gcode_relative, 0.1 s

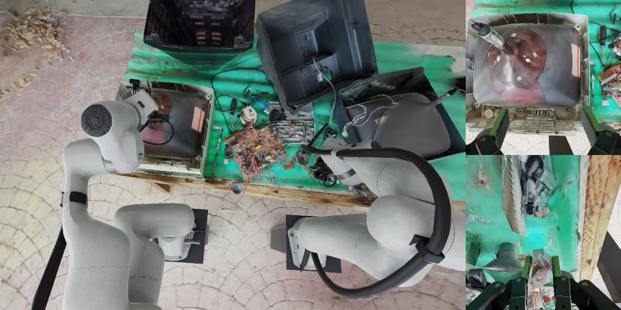R 282 -318 80, 0 35 -94, -98 20 7, 30. L 350 358 411, 49 2 -87, 0 -100 -2, 91. Camera -30 52 1172, 32 1 -95, 6 -100 1

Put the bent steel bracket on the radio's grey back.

T1 G91 G1 X0.3 Y-0.3 Z1.8 A0.0 B0.0 C0.0 S0.0
T2 G91 G1 X0.0 Y0.0 Z0.0 A0.0 B0.0 C0.0 S90.8
